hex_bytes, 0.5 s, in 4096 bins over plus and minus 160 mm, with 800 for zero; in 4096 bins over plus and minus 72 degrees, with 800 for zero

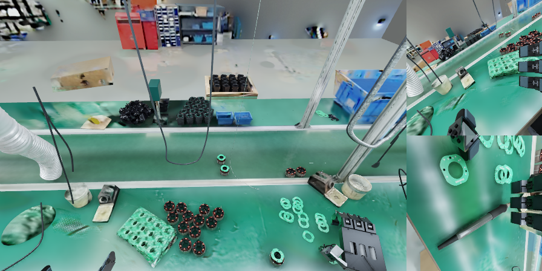R 492 791 289, 10 98 15, -83 17 -54, 97, tips -114 -48 141, -146 -156 135, -122 -179 135, -95 -196 128. L -408 675 176, -30 35 89, 95 3 31, 114, tips -111 41 144, -161 174 130, -136 197 130, -109 215 122. Base. Camera 816, 0 66 75, 100 0 0

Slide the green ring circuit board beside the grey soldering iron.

8807F77F6800800800284800800800800800800800800800800800800800800800800800800000800800800800800800800800800800800800800800800
